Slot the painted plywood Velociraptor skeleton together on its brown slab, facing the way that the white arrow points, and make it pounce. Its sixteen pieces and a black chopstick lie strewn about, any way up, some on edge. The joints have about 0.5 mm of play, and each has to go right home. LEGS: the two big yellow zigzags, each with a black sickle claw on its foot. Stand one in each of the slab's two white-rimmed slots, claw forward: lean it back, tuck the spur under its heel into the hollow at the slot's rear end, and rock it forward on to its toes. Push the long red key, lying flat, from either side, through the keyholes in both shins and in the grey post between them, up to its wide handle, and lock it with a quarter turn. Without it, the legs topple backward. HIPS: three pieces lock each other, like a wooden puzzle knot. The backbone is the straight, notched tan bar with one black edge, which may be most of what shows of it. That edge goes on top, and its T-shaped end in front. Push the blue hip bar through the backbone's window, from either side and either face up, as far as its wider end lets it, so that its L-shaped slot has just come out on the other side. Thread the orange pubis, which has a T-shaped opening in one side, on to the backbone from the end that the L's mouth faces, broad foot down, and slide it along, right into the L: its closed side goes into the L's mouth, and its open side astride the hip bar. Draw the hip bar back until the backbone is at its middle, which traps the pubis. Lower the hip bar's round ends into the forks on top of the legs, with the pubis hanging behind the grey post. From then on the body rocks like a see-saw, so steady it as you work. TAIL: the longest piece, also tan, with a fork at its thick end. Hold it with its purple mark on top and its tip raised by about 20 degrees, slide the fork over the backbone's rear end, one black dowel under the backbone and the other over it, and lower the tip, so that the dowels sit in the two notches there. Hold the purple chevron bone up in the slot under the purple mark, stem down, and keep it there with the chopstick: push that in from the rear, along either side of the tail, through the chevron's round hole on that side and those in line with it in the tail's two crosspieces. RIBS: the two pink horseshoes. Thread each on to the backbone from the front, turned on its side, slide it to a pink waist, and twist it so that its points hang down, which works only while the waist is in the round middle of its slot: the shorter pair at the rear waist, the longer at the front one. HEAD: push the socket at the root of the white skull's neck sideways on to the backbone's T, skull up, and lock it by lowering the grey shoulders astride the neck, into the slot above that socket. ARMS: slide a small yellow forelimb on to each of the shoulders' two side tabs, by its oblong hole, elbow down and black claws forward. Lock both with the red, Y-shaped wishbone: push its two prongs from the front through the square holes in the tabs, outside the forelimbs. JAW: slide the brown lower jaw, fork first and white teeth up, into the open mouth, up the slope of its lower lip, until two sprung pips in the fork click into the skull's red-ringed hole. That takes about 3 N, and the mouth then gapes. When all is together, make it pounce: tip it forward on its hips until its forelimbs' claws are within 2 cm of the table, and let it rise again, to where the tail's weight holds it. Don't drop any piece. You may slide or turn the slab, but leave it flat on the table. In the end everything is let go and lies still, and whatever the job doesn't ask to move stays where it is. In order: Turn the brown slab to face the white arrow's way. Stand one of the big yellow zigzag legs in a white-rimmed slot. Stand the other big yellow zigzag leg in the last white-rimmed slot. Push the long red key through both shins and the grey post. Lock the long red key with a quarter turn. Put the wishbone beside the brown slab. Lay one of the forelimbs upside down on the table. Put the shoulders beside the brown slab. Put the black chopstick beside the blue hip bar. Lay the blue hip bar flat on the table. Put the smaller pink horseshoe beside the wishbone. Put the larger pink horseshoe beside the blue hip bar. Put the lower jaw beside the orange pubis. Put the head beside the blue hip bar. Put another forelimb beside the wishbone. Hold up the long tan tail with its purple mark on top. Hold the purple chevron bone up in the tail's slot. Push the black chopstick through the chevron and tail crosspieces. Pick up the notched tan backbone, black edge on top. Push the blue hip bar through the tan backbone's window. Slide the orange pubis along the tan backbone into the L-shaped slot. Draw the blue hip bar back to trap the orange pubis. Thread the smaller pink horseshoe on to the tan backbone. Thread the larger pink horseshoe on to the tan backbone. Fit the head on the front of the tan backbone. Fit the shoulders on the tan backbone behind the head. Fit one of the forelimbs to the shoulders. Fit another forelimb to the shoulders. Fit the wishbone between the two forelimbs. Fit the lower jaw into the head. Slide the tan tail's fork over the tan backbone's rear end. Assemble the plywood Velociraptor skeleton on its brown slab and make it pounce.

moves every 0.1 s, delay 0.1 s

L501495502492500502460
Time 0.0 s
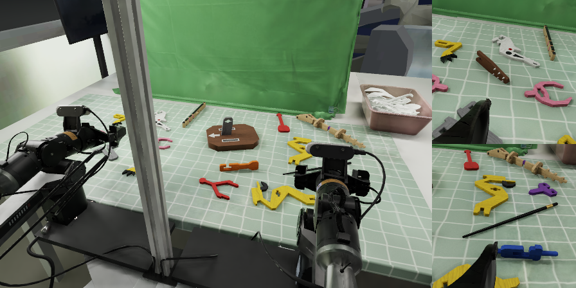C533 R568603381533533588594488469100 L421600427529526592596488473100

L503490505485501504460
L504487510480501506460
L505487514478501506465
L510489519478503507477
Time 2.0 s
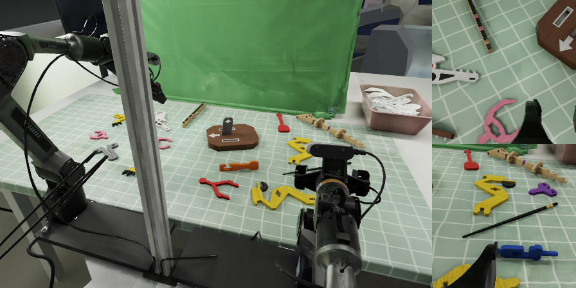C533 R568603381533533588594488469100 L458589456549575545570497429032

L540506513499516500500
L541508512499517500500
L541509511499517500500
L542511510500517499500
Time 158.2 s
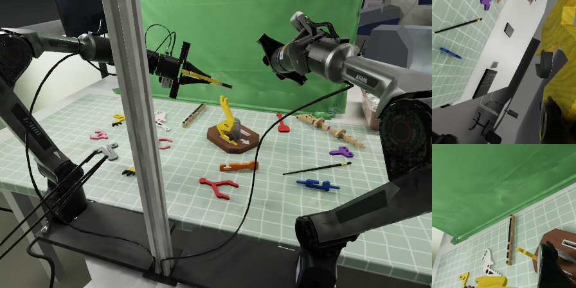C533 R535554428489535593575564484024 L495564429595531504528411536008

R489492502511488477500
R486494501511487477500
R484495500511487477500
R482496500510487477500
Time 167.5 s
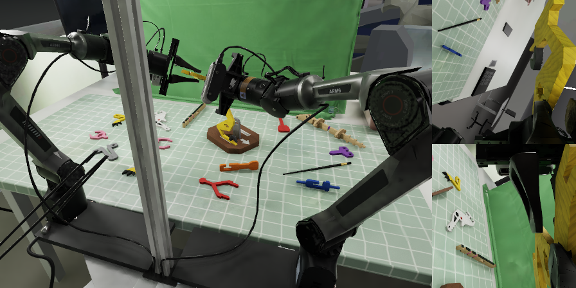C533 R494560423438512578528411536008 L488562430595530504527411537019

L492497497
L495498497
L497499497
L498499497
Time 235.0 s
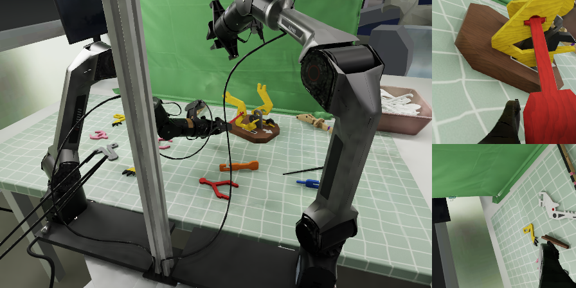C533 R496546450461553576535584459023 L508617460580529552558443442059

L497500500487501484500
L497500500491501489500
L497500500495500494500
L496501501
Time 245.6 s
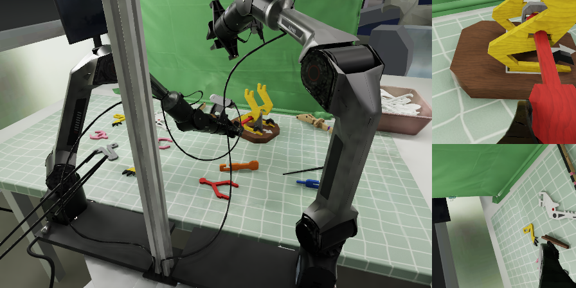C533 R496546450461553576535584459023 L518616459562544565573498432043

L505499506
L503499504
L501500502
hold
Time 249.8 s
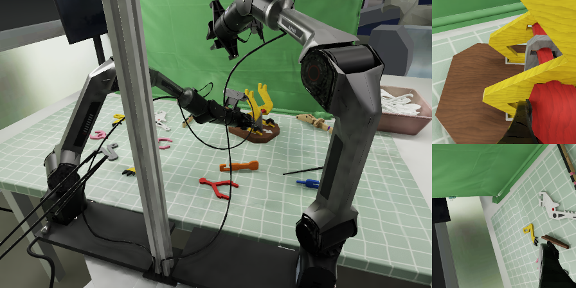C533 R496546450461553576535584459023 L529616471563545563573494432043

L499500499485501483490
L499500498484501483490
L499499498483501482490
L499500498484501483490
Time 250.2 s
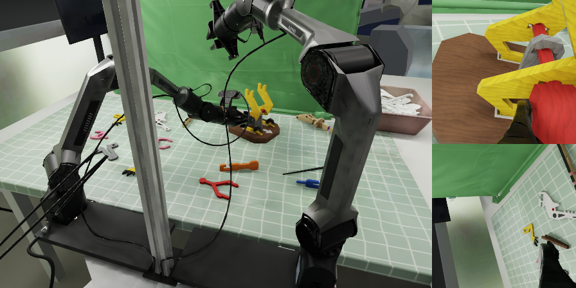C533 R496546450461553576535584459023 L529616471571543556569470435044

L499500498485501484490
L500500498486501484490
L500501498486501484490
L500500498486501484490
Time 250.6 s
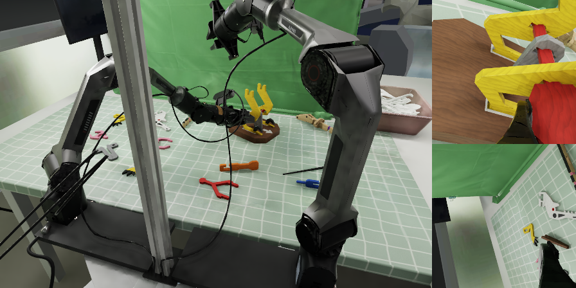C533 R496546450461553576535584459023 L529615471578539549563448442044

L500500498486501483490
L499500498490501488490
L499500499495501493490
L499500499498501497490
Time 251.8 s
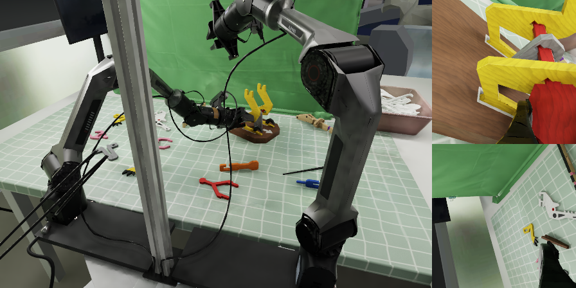C533 R496546450461553576535584459023 L529615470584532544552430451043

L500500500500500500515
L500500500500500500515
L500500500500500500513
hold
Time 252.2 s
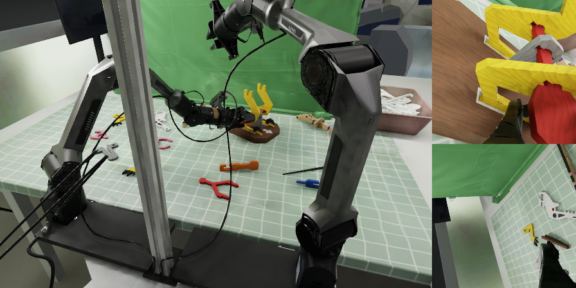C533 R496546450461553576535584459023 L529615470584532544552430450056

hold
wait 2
L500501499504499506500
L501501499509500511500
L500501500512499515500
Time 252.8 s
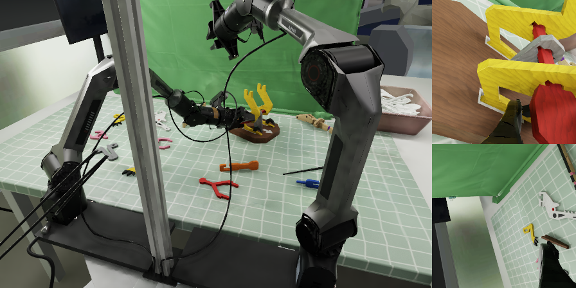C533 R496546450461553576535584459023 L529616471583533545554433449057

L501497498514500516500
L501495498514500515500
L501495499515500515500
L501495499515500516500
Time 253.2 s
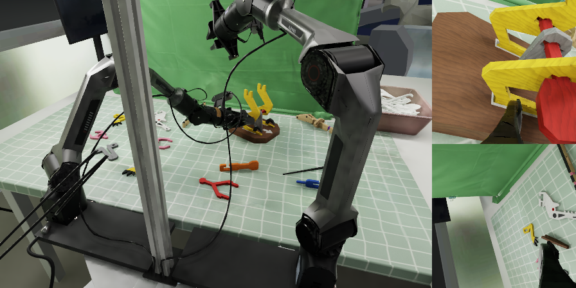C533 R496546450461553576535584459023 L528617471577540550564452440057

L502495499516500516500
L502494499516500517500
L502494498516499517500
L503494498515500517500
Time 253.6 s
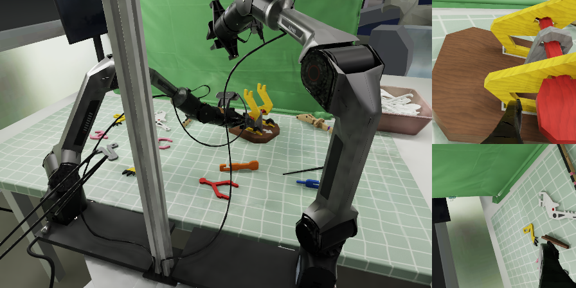C533 R496546450461553576535584459023 L527617471569544557571476433057

L503494498515500516500
L503494498515500515500
L503494499515500515500
L503496499514499515500
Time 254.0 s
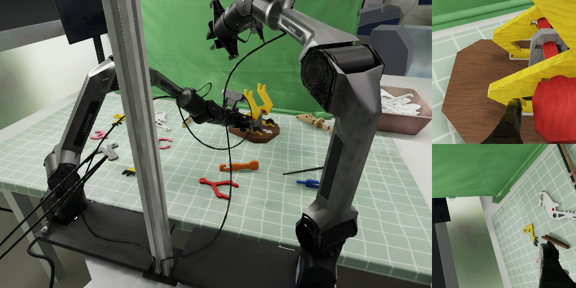C533 R496546450461553576535584459023 L527616471561546565572502431057

L502499499514499515500
L502500498514499515500
L503500498514500514500
L503499498509500510500
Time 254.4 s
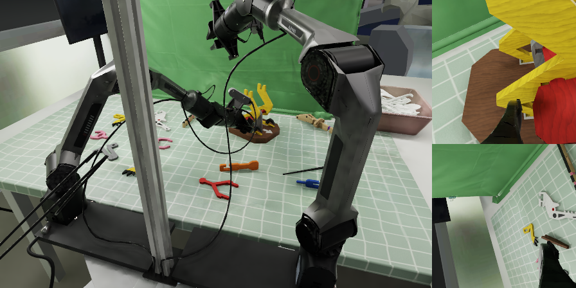C533 R496546450461553576535584459023 L527616471553544573570525434057

L503499498504500505500
L503499498
L504500498
L505500497
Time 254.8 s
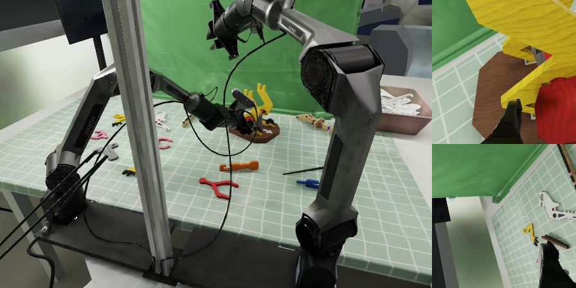C533 R496546450461553576535584459023 L527616471550544575568534435057

L504500497
L503500497
L502500498
hold
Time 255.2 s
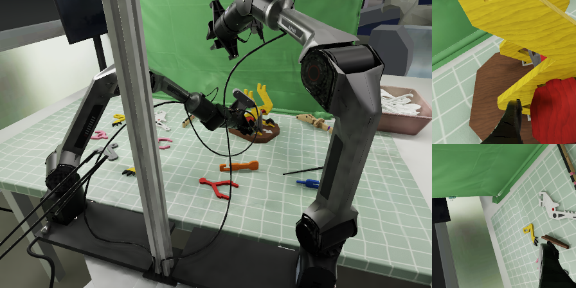C533 R496546450461553576535584459023 L528616471550543575568534435057

hold
hold
L500500500500500500460
L500500500500500500460
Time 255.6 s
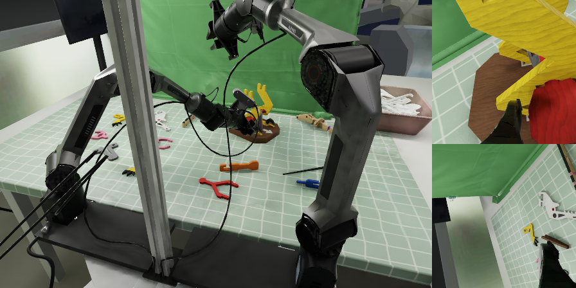C533 R496546450461553576535584459023 L528615471550543575568533435050

L500500500500500500460
L500500500500500500475
L500500500500500499488
L500500501500500499493
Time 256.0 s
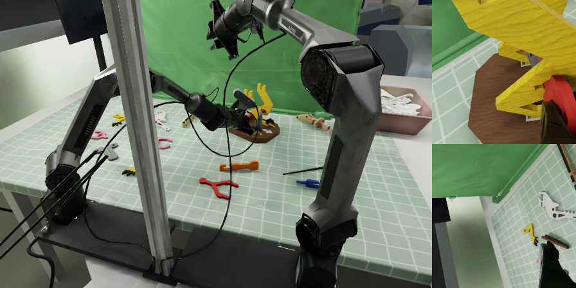C533 R496546450461553576535584459023 L528615470550543575568534435007

L500500501500500499493
L500500501500500500493
hold
hold
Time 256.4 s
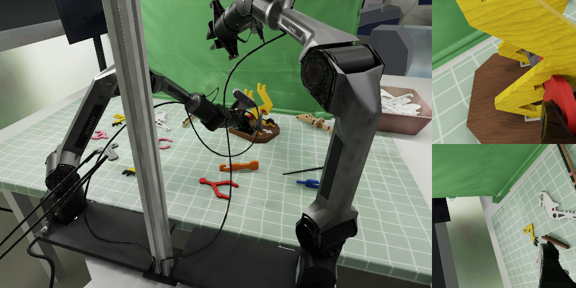C533 R496546450461553576535584459023 L528615470550543575569533435007

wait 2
L499500500497501497493
L499501501494501493493
L499501500491501490493
L499501500489501489493
L499501500489501488493
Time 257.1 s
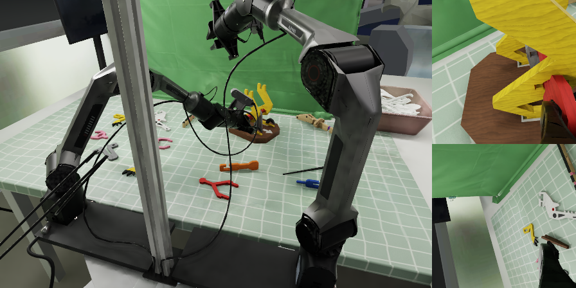C533 R496546450461553576535584459023 L528616471554544572570524433008

L500501499488501488493
L500501499488500488493
L499501499488500488493
L499501499492500492493
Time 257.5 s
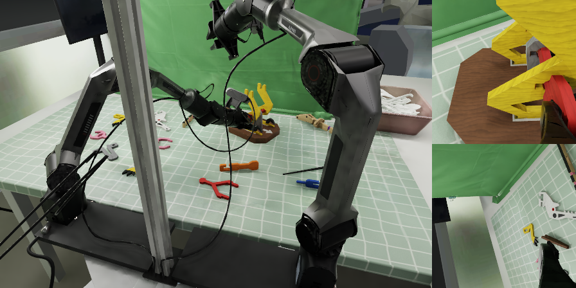C533 R496546450461553576535584459023 L528615471559545567572507431007

L499501499495500495493
L499501499497500498493
hold
hold
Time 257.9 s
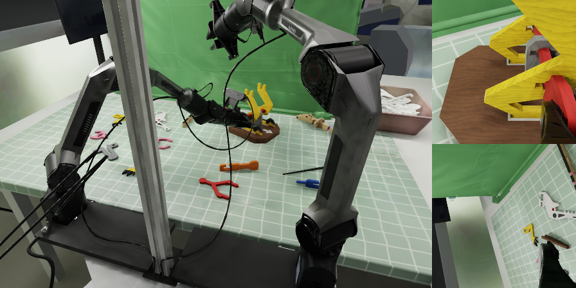C533 R496546450461553576535584459023 L528615471562544565572500431007

hold
hold
hold
hold
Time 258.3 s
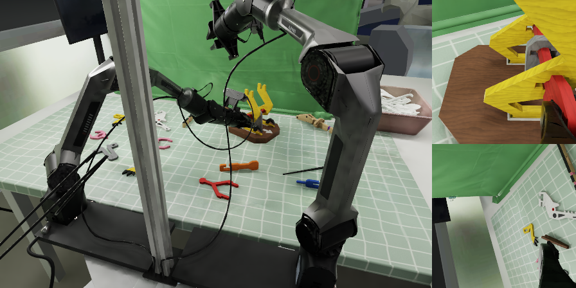C533 R496546450461553576535584459023 L528615470562545564572499431007

hold
hold
hold
L498501498
L497501498
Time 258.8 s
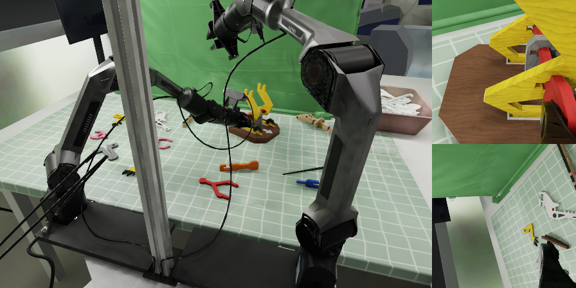C533 R496546450461553576535584459023 L528615470562545564572499431007

L497501497
L496501497500501500493
L490501494501502500493
L485501491501503500493
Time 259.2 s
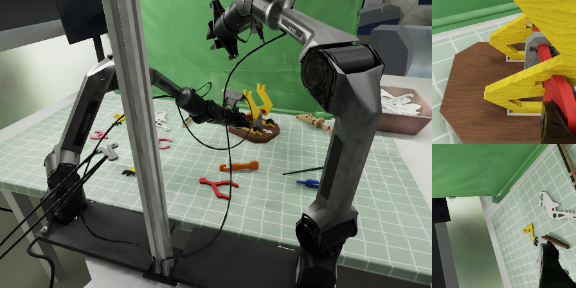C533 R496546450461553576535584459023 L527615469563545564572499430007

L481502487500504500493
L479502486500504500493
L477502485500504500493
L476502485500504500493
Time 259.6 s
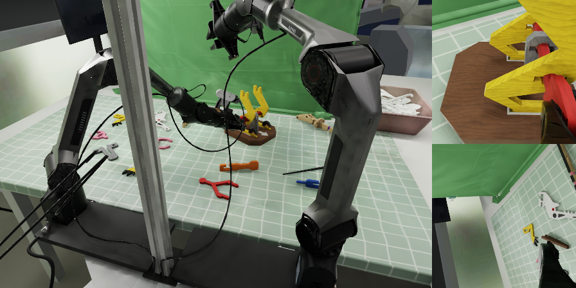C533 R496546450461553576535584459023 L522615466566545561568500427007

L475502484500504500493
L476502484500504500493
L482502489
L485501490499503500493
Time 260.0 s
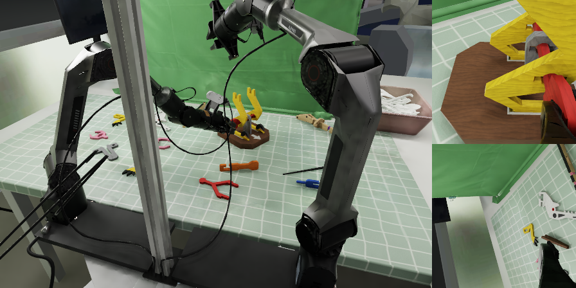C533 R496546450461553576535584459023 L514615461568545557564500423007

L486501491
L487501492
L488502493500501499493
L489502494500502499493
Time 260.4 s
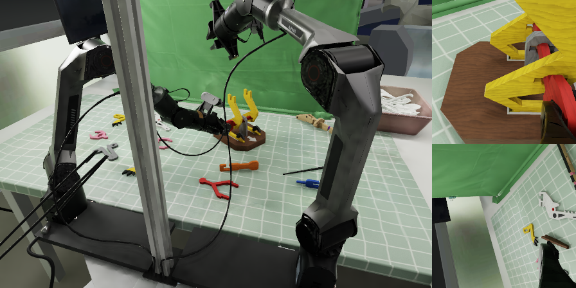C533 R496546450461553576535584459023 L511615458570545555562500422007

L489501494
L490501494
L492501495
L492501495499501500493
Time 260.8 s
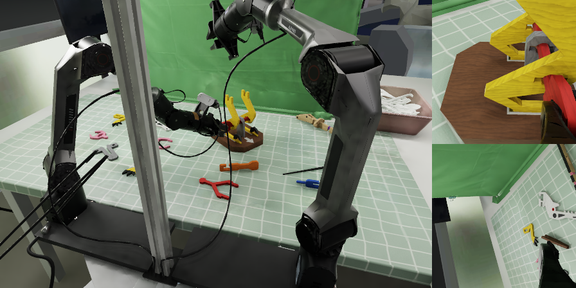C533 R496546450461553576535584459023 L508615457571545554561500420007

L491501495
L493501496
L495501497
L497501498
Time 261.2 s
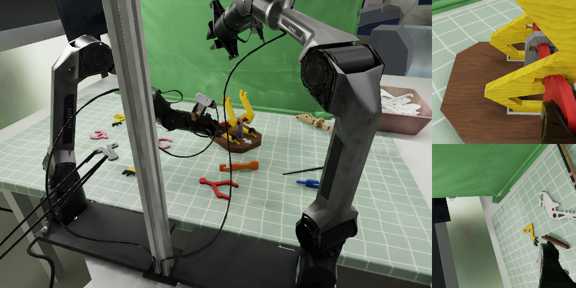C533 R496546450461553576535584459023 L507615456572545553560500420007

L497501498
L497501499
L497501499
L497501499
L497501499
L500500500
L502500502500500500493
L502500502
L503499503
L504499505
L504499505
L503499504
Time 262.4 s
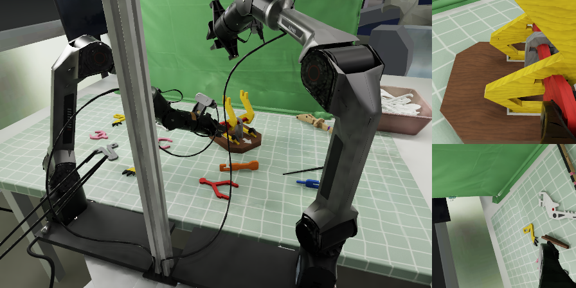C533 R496546450461553576535584459023 L507615456572545553559500420007

L503500503
L503500503
L503500503
L503500503
L502500503
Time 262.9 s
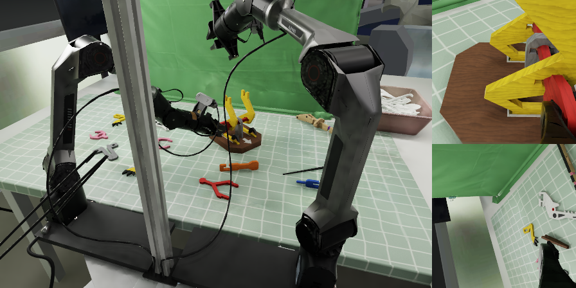C533 R496546450461553576535584459023 L507615456572546553559500420007

L502500502
hold
hold
hold
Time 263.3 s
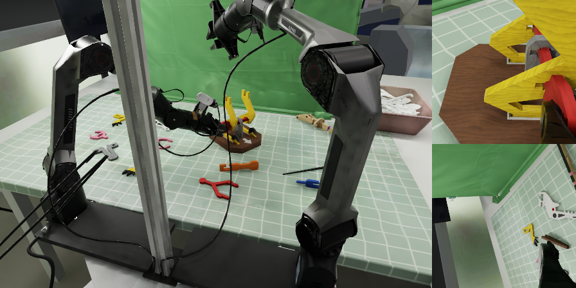C533 R496546450461553576535584459023 L508615457572545553559500420007

hold
L500499500500501499517
L500499500500501500517
L500499500500500500513
L501498499
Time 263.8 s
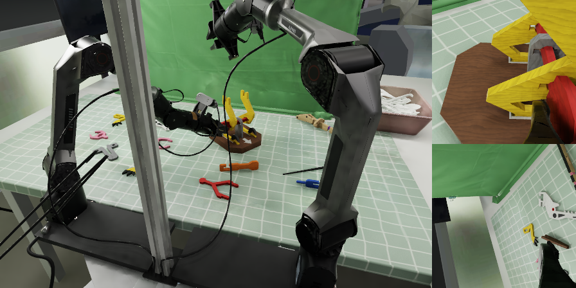C533 R496546450461553576535584459023 L507616457572545553560499420022

L501498499
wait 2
L495496495
L491494492
L489493490
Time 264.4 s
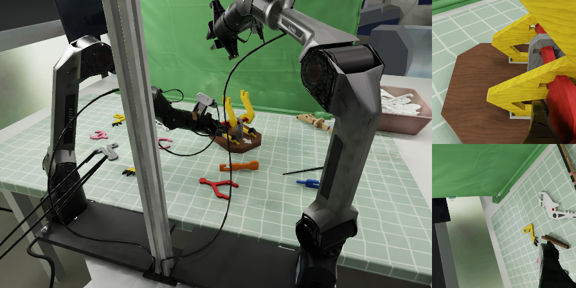C533 R496546450461553576535584459023 L507615457572545553560499420023

L492494493
L493495493
L494496493
L493495492
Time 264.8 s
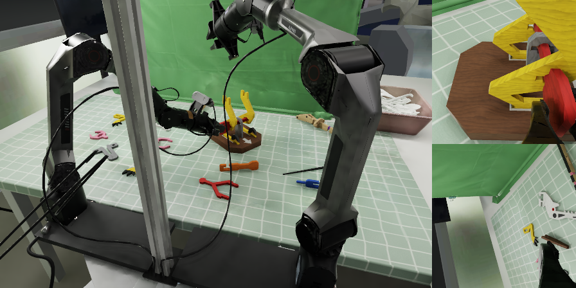C533 R496546450461553576535584459023 L504614455572545553560499420023

L493495492
L493495492
L494496492
L496497494
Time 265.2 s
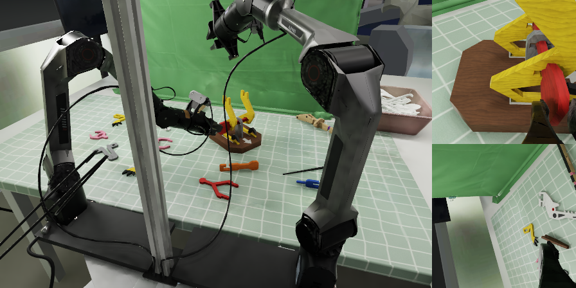C533 R496546450461553576535584459023 L502612454572545553560499420023

L498498496
L499499497
L499500497
L499500497
L499500497
L500499497
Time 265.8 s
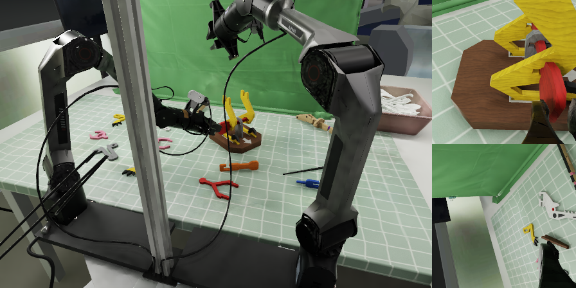C533 R496546450461553576535584459023 L501612453572545553560499420023

L500500498
hold
hold
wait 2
R508496493500500498500 L491501494497499503540
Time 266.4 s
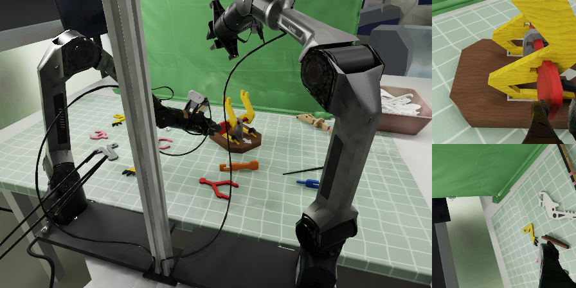C533 R496546450461553576535584459023 L501612452572545553560499420023

R517492486501500497500 L482502488495498506540
R531496488502500493500 L480507482492498509540
R540503493502500490500 L482513479490499511540
R542510498502500488500 L485516479489500511529
